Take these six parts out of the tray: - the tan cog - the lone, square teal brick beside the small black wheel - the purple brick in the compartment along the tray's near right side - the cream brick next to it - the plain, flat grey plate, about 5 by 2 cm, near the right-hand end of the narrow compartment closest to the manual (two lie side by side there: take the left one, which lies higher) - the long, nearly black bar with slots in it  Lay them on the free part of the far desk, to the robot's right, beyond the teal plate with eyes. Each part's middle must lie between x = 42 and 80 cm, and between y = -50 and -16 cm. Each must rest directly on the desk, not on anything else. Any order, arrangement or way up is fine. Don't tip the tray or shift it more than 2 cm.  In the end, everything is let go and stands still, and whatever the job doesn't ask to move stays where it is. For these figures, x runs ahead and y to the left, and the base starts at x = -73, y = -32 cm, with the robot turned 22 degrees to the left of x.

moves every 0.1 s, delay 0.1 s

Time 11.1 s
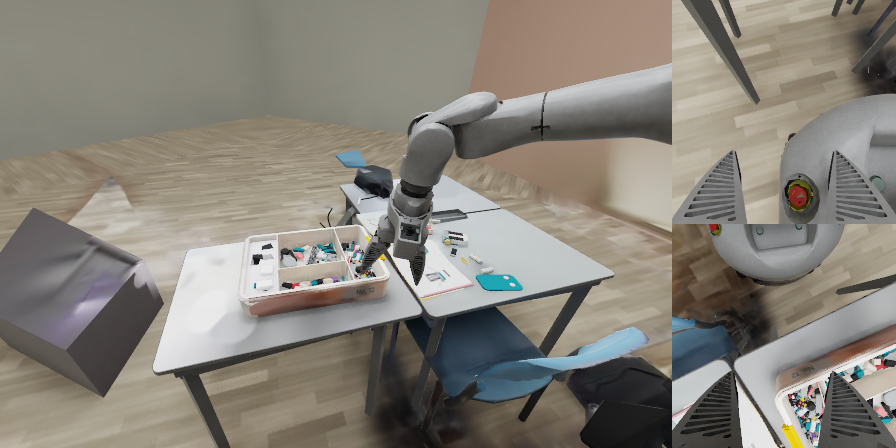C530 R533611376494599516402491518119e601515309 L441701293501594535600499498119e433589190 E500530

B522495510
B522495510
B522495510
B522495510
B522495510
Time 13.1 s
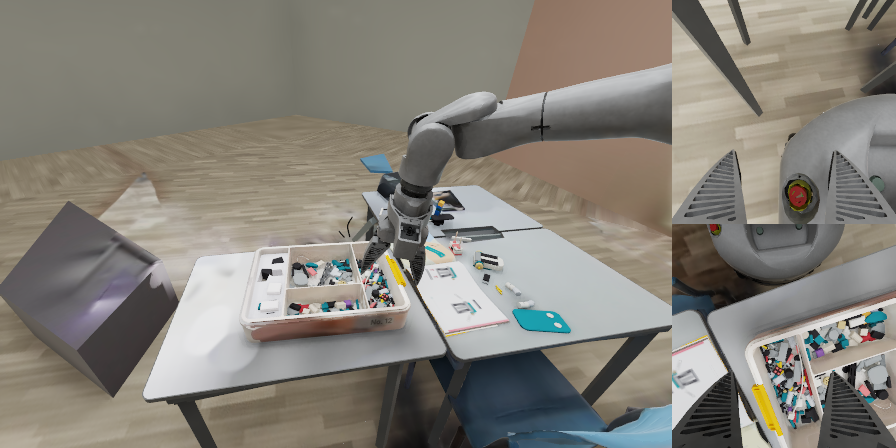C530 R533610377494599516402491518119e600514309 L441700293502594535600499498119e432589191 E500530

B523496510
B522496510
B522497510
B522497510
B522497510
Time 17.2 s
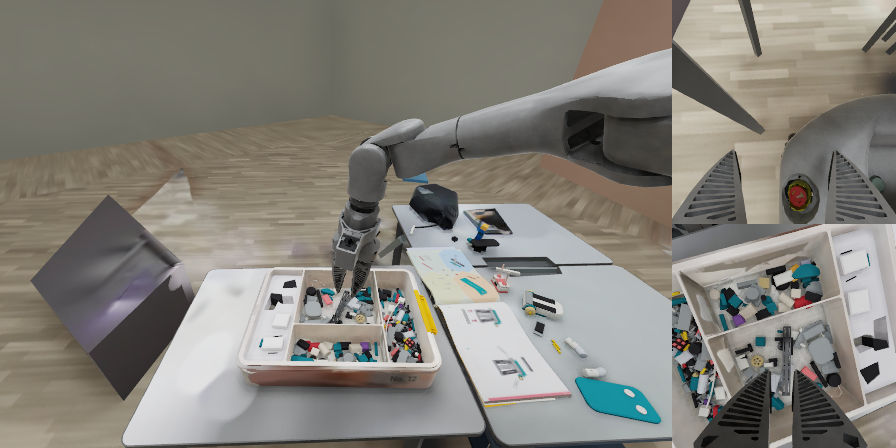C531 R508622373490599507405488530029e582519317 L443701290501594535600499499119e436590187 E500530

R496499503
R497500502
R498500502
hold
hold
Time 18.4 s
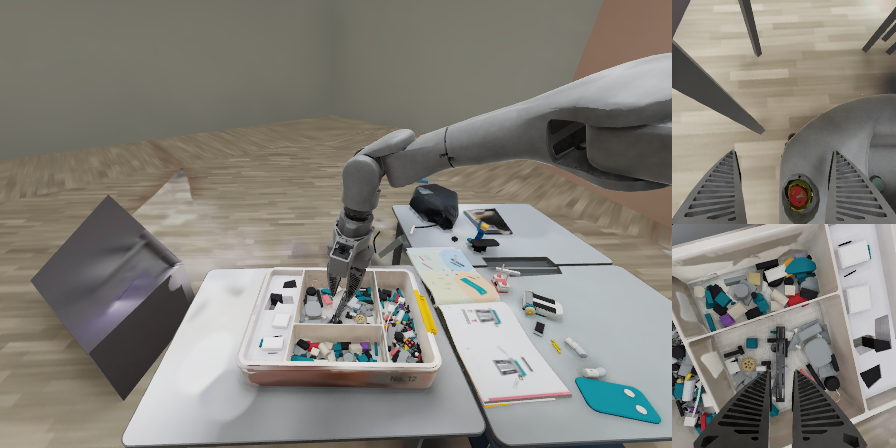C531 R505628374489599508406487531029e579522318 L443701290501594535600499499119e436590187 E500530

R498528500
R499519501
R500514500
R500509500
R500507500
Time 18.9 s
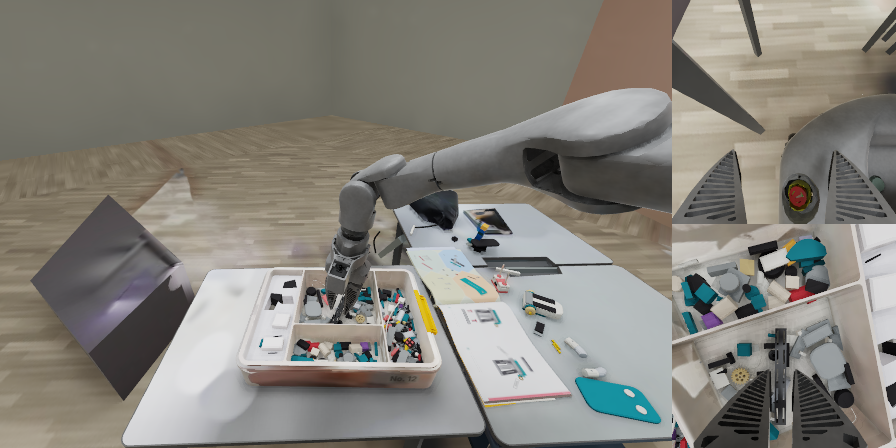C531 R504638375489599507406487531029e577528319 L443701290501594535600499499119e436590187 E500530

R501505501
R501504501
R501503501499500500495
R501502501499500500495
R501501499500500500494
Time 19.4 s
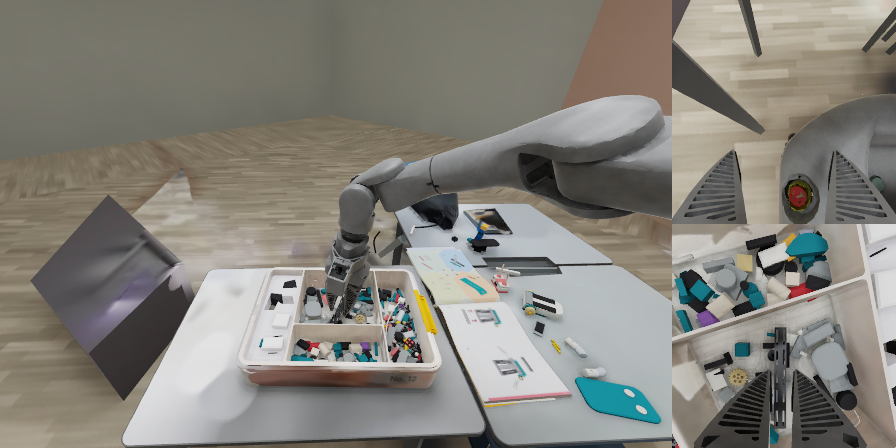C531 R504640375489599507406487531026e576529319 L443701290501594535600499499119e436590187 E500530

R500500498500500500494
R500500499500500500494
R501499501500500499494
R501499501500500499494
R500499500500500500494
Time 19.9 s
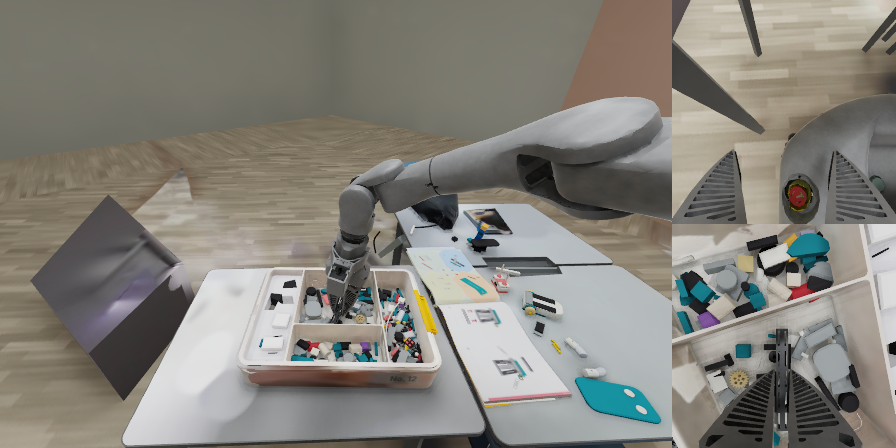C531 R504640375490599507406488532015e576530319 L443701290501594535600499499119e436590187 E500530

R500499500500500500495
R500500500500500500495
R499500499500500500507
R500499499
R500499500
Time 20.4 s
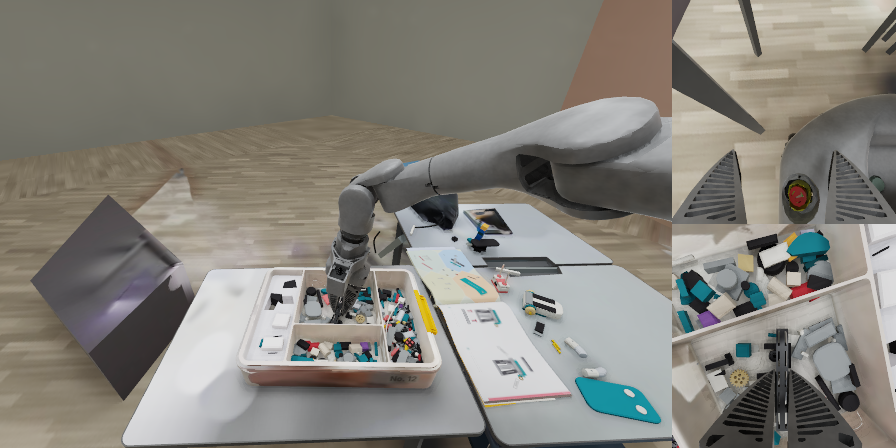C531 R504641375490599507406488532014e576529319 L443701290501594535600499499119e436590187 E500530

hold
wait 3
R500492500
R500485500
R499469500
R499457500
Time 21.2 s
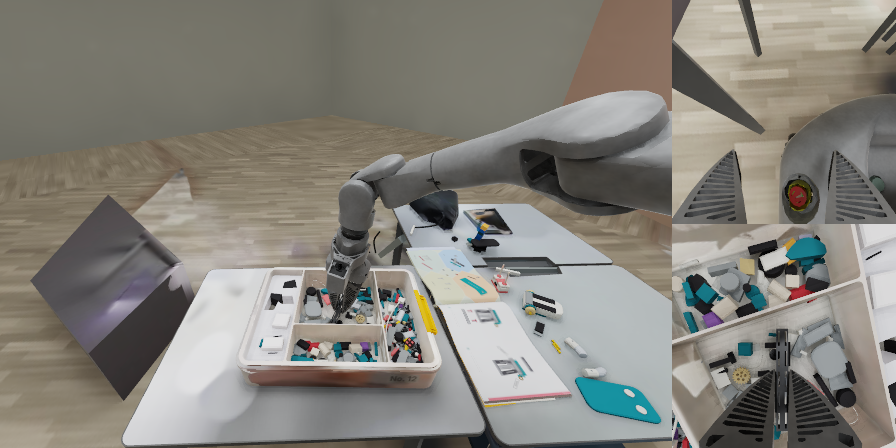C531 R504637375490599506406488532014e577527319 L443701290501594535600499499119e436590187 E500530

R514449499
R529448497
R550464495501494499500
R565481493500489498500
R573494490499487497500e541485481
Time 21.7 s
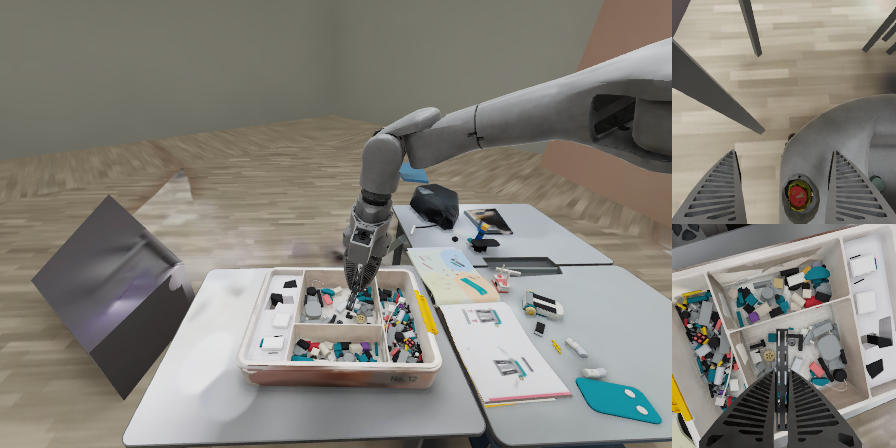C531 R518617372491599506404489526014e588515315 L443701290501594535600499499119e436590187 E500530

R571497490499487497500e537488480
R569496490500486497500
R570498489499486497500
R571500487499486498500
R571500488499486498500
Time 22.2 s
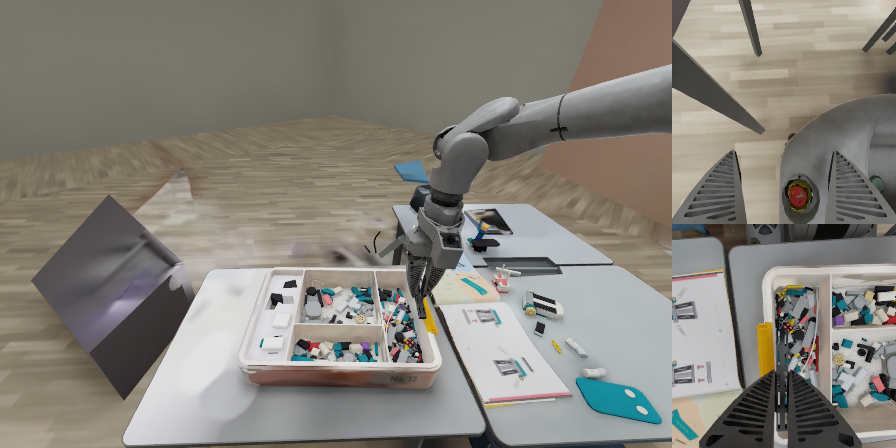C531 R554617367496600503400496502014e606513306 L443701290501594535600499499119e436590187 E500530

R571500487498487497500
R570500488498487497500
R570502486498487497500
R570505483498487497500
R570506482497487498500
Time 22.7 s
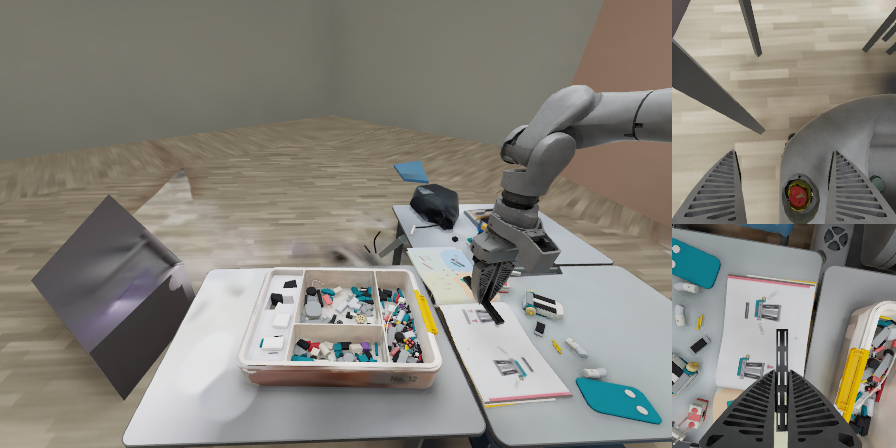C531 R590617362502600501403502477014e617517298 L443701290501594535600499499119e436590187 E500530

R570500485498486498500
R579496486499483497500e519483472
R588496484498481496500e522482466
R592496483498480496500e522481462
R595495482498478496500e521483461
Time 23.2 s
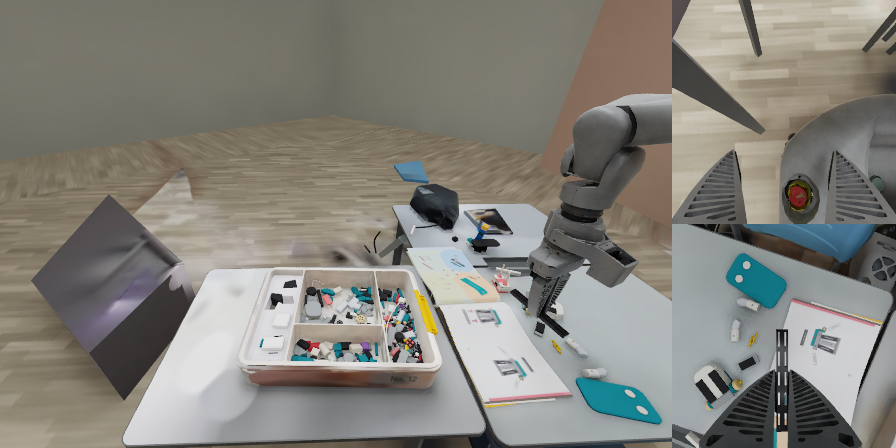C531 R619620357507600500409507460014e624514289 L443701290501594535600499499119e436590187 E500530

R593497481498478497500e520489462
R584501483498479498500e517498467
R567512491500485499500
R559524495500490499500
R543537493499495499500
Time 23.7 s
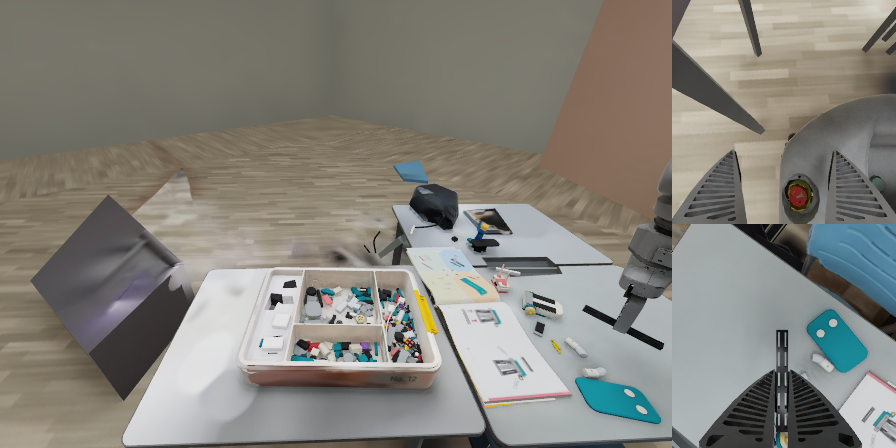C531 R660624350513599501426510434014e631513276 L443701290501594535600499499119e436590187 E500530

R528546491
R513542494e501528503
R505535494e501524502
R502526492
R502518494
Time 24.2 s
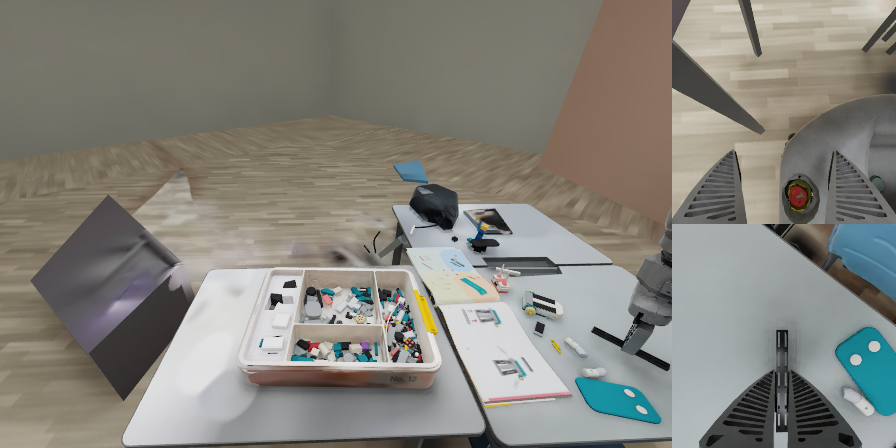C531 R670640349514599500427510432014e632524277 L443701290501594535600499499119e436590187 E500530

R500510499
R499507499
R499505500
R499504501
R499502501500500500517
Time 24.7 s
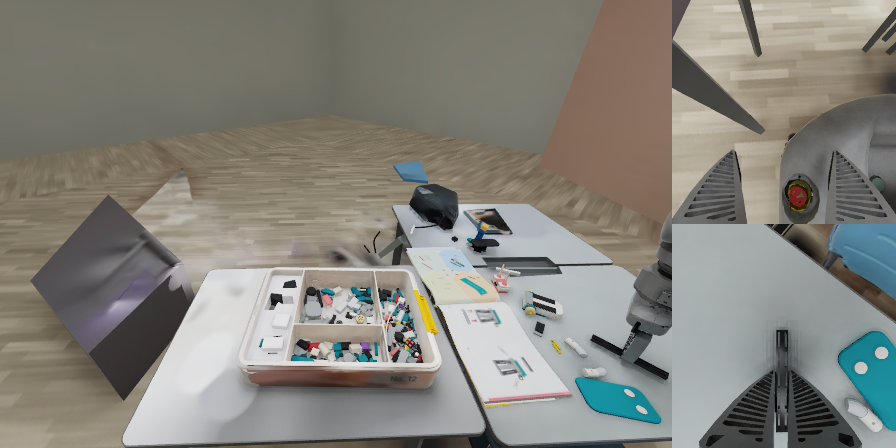C531 R670645348514599500427510432014e631526277 L443701290501594535600499499119e436590187 E500530

R499501501500500500517
R499501500501500500512
R500501500
hold
hold
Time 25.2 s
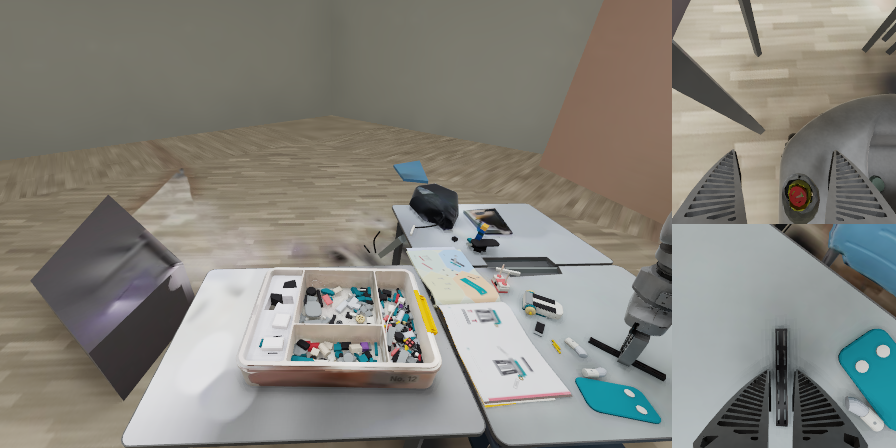C531 R670645348514599500427510432030e632526277 L443701290501594535600499499119e436590187 E500530

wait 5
R500492499
R500485499
R496470502
R494459502
R477450506500505502500
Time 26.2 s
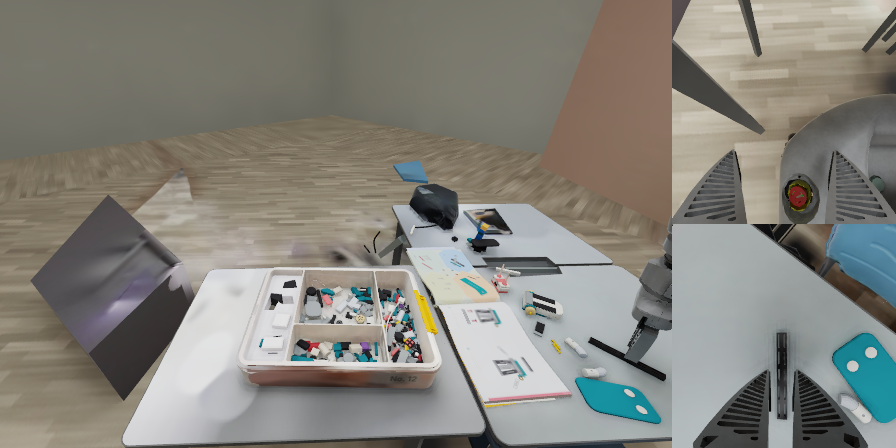C531 R670638347514599500427510432030e632523276 L443701290501594535600499499119e436590187 E500530

R462447508501511502500
R445459510501514502500
R434471511500515502500
R432487506499514502500
R432498502498514501500
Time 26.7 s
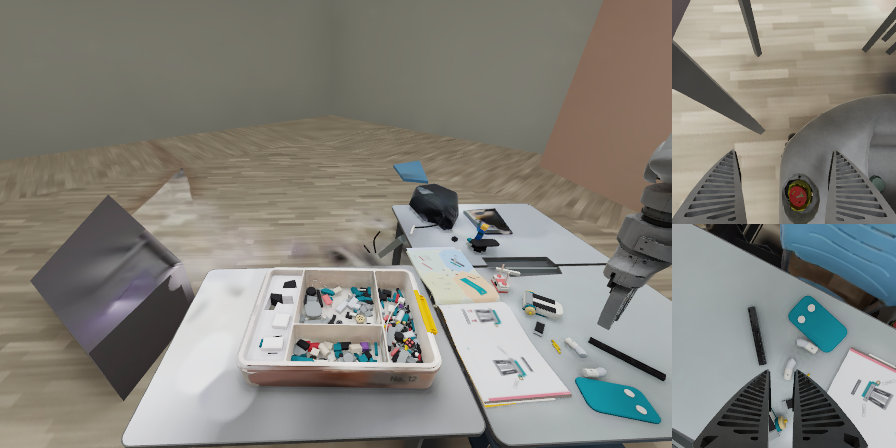C531 R646618352510599498414508450030e629513279 L443701290501594535600499499119e436590187 E500530

R432504499497515501500e482499530
R433507497496515501500e478492531
R430501505498516501500e474486531
R420499509499517501500e469478530
R413499508499519501500e463469529
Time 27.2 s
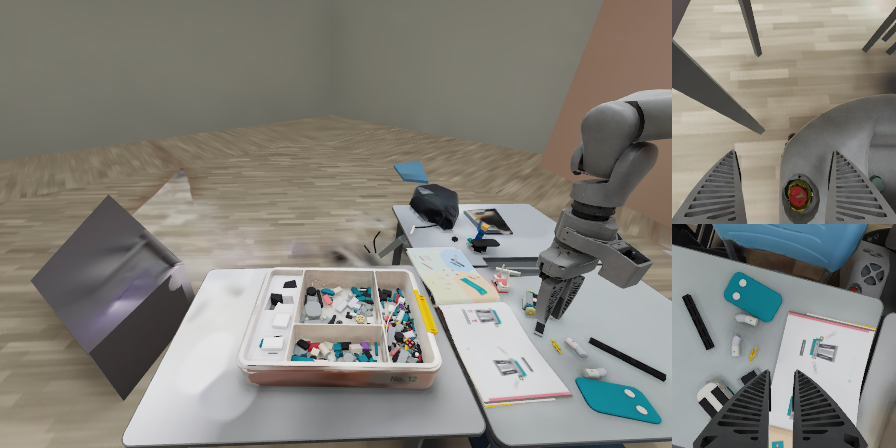C531 R616619353505600494405503470030e621511291 L443701290501594535600499499119e436590187 E500530

R405497512499521501500e457464529
R400494516500523501500e452462529
R398494517500525500500e449465528
R398494517500525500500e449471526
R399496514500525500500e450478524
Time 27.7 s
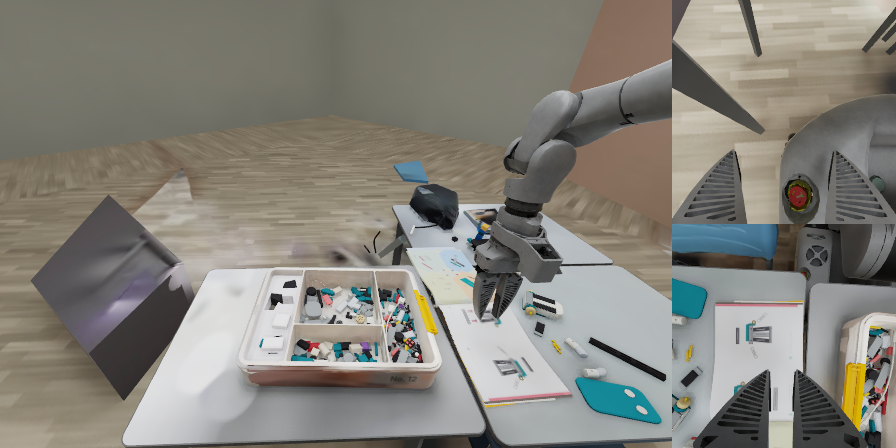C531 R582619355498600492400498494030e608501300 L443701290501594535600499499119e436590187 E500530

R404499511499523500500e453486522
R412502508499521499500e457494520
R424506506499517499500
R430508505499515501500
R439509505499512501500
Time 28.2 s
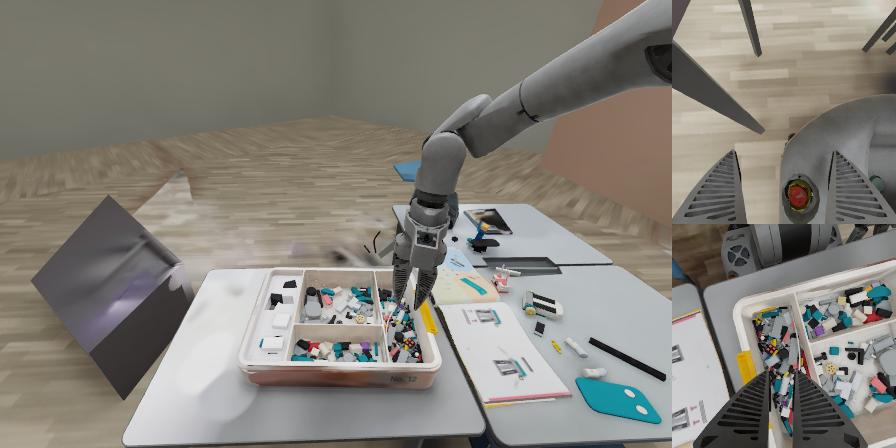C531 R539618360494599492404496529030e589497309 L443701290501594535600499499119e436590187 E500530

R447509505499511501500
R460509503500508501500
R471507502500504500500
R479505501
R484504500
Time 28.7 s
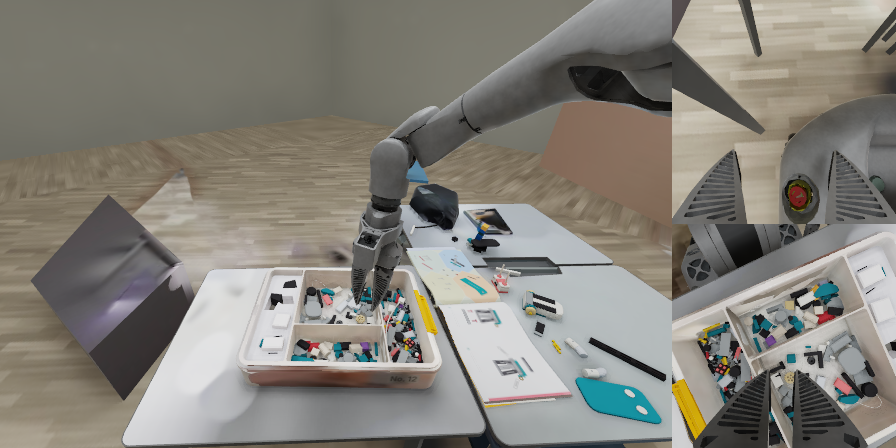C531 R519621363491599492409495542030e578500314 L443701290501594535600499499119e436590187 E500530

R489503500
R491502500
R494502500
R494501499
R495501499
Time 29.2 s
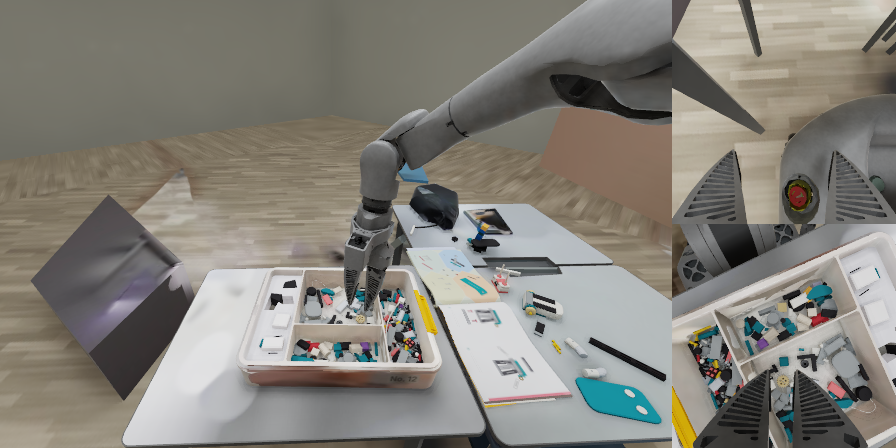C531 R515622363492599492409496542030e575501315 L443701290501594535600499499119e436590187 E500530

R496501500
R497501500
R497500499
R497500499
R497500499
R497500499
R497500499
R497500499
R497500499
R497501499
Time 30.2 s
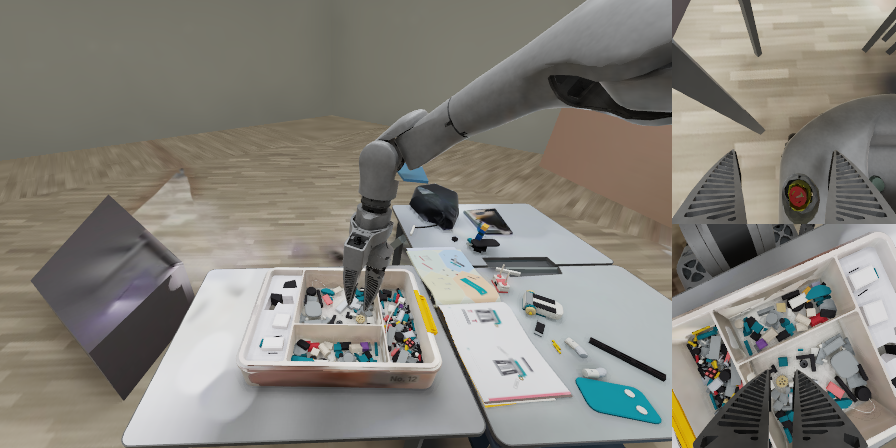C531 R515622363492599492409495542030e575502315 L443701290501594535600499499119e436590187 E500530

R498501499
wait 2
R498508498
R496515497501499500500
R497530496501497500500
R498540496501496500500
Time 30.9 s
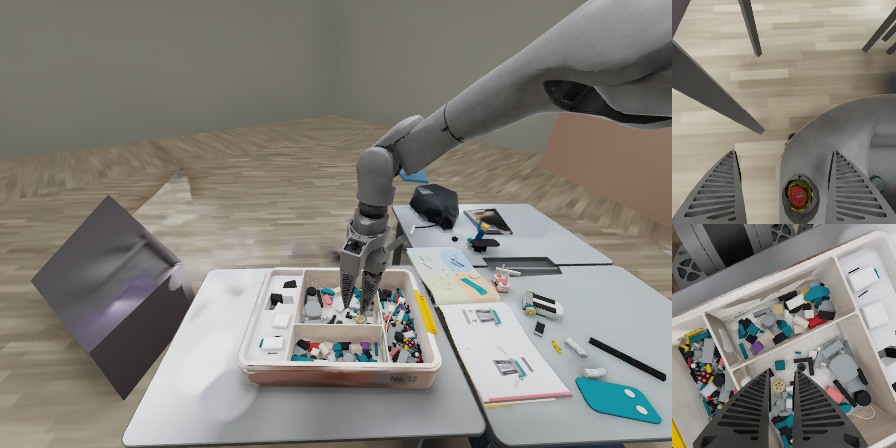C531 R513626362491599493409494541030e574503315 L443701290501594535600499499119e436590187 E500530

R499540495
R499533496
R501523498
R501517499
R501511501
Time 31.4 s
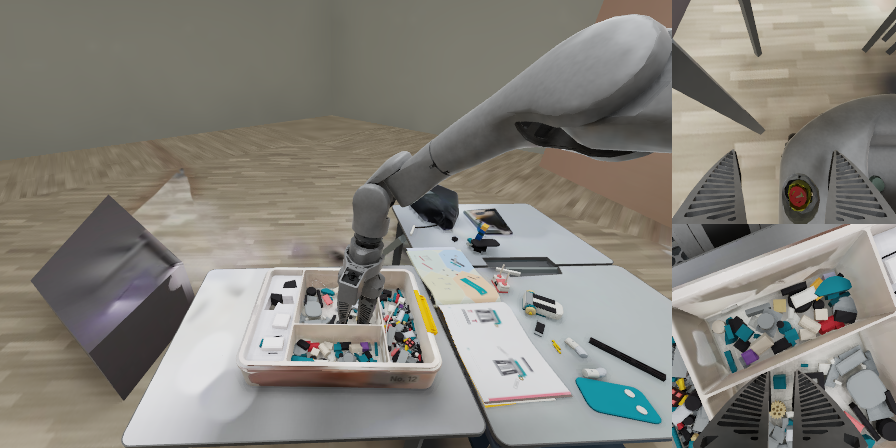C531 R511641360491599493408494539030e572511318 L443701290501594535600499499119e436590187 E500530

R502508501
R503505502
R503504502
R502502502500500499495
R502502502500500499495
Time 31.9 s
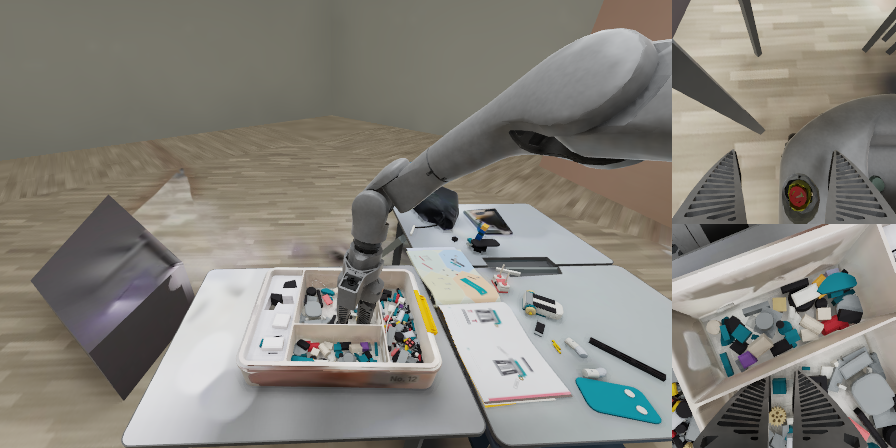C531 R511643360491599493408494539030e571512318 L443701290501594535600499499119e436590187 E500530

R502501501500500499494
R501501500500500500494
R501500500500500500494
R501500500500500500494
R501500500500500500494
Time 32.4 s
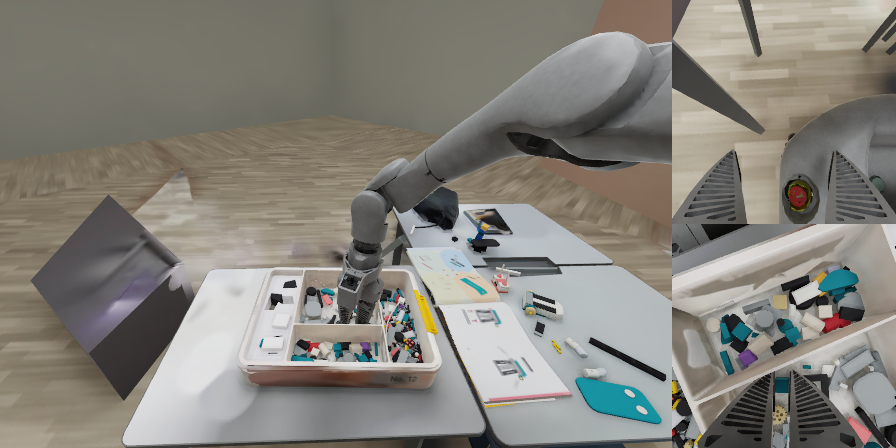C531 R512643360492599493408495539018e571513318 L443701290501594535600499499119e436590187 E500530

R501500500500500500494
R501500500500500500494
R501500500500500500495
R501500500500500500495
R501500501500500500507
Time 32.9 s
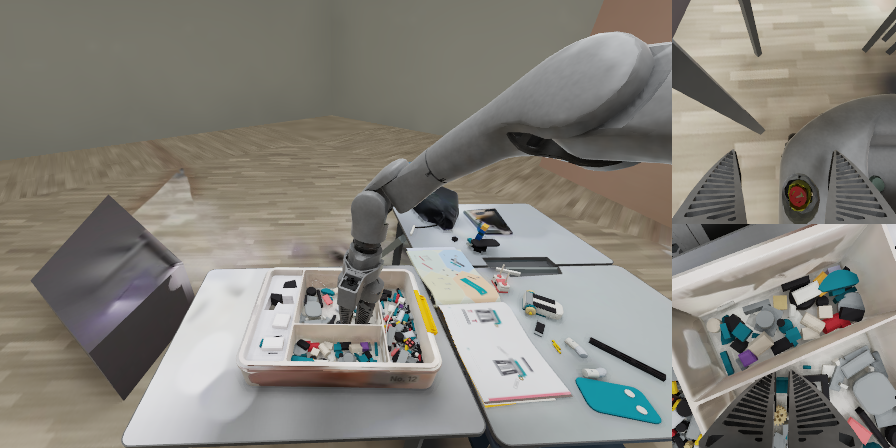C531 R512643360491599493408495539016e571513318 L443701290501594535600499499119e436590187 E500530

hold
hold
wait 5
R500493499
R500485499
R499466501
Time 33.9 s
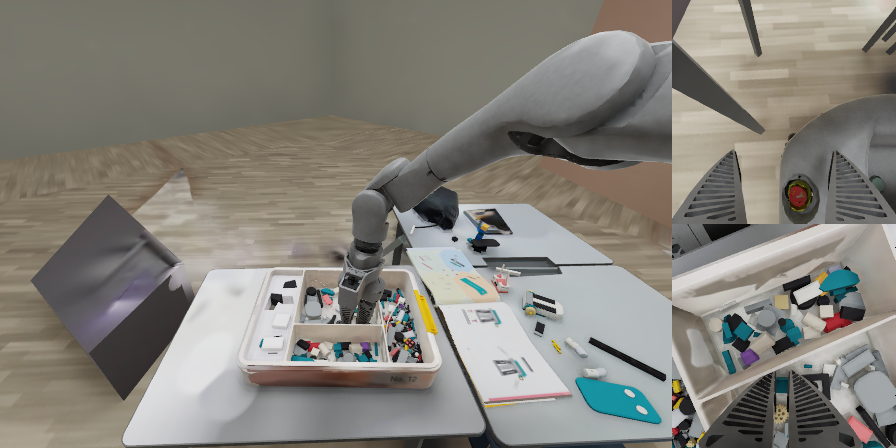C531 R512642360492599493408495539016e572511318 L443701290501594535600499499119e436590187 E500530

R497453502
R510444502
R524442500
R547458498501496499500
R564477497501492498500
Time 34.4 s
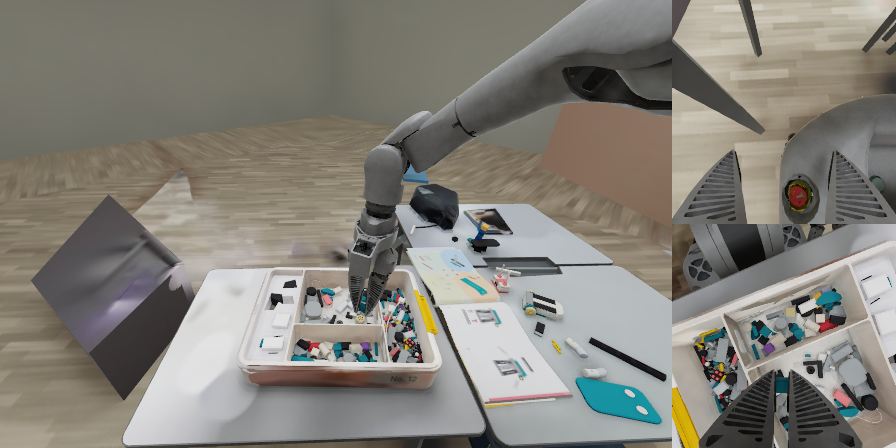C531 R520621359492599492407496538016e579499313 L443701290501594535600499499119e436590187 E500530

R571491494501491498500
R569495494501490498500e543498483
R568496493500490498500e543504483
R568498493500491499500
R570499493500491499500
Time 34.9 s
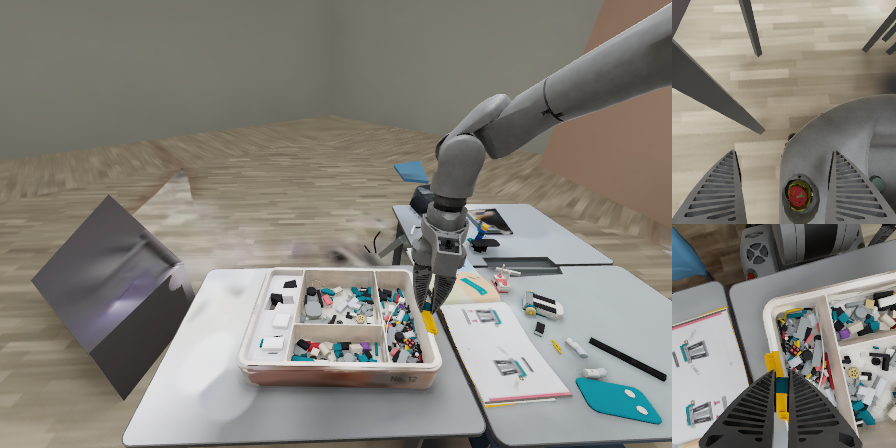C531 R557618356500600492402502521016e598496305 L443701290501594535600499499119e436590187 E500530

R569498493500490498500
R569498494501490498500
R569499494501490498500e536521479
R569499493500491499500e533526480
R569502492499491499500
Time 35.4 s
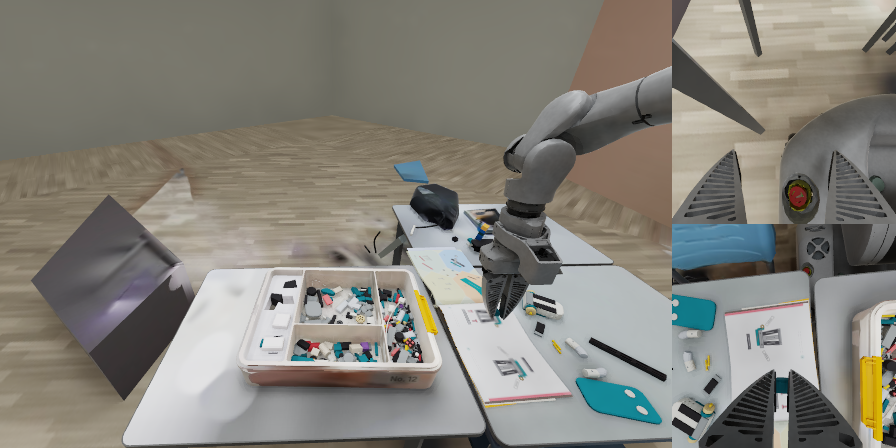C531 R594618353508600494400508501016e614502295 L443701290501594535600499499119e436590187 E500530

R569502491500491498500
R568503490500491498500
R568504489499491499500
R569505487499492499500e514509482
R572502491500490499500
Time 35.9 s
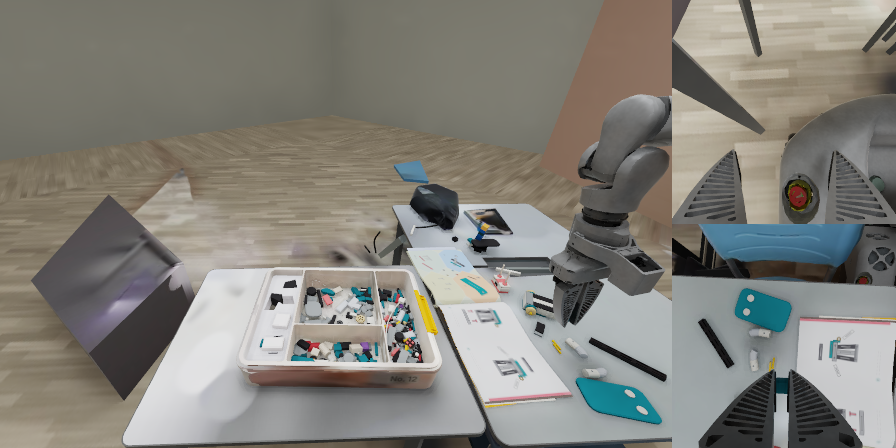C531 R630619350514599495402513484016e625513287 L443701290501594535600499499119e436590187 E500530

R577499493500488498500
R583501494500487498500e512492477
R585501494501486498500e511495477
R579506499502487498500e509506483
R566516501502491499500
